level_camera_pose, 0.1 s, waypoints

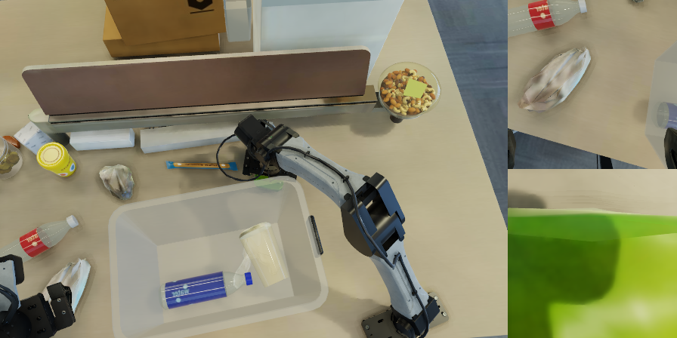R 45 924 391, 2 98 20, 99 1 -16, 91. L -362 649 34, -17 89 43, 94 1 35, 98. Camera 951, 0 92 39, 100 0 0
R511731348502598520599501484091 L410662258483589543594501535098

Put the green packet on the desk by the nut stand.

R511730348501598520599502485090 L410662259
